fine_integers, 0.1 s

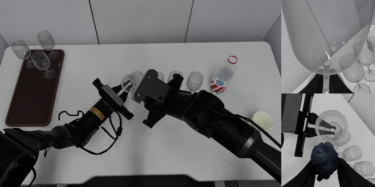R 292 -20 297, 54 42 -73, 79 -56 26, 27. L 385 45 193, 78 -62 -10, -59 -68 -43, 7. Camera -4 1 866, 47 0 -88, 0 -100 0
29171,-2007,29658,-24528,-14279,-10999,2667,38463,4517,19265,18856,-11802,20091,707

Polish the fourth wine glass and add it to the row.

29307,-2112,29132,-24469,-14246,-11088,0,38315,4365,19146,18823,-11941,20051,0
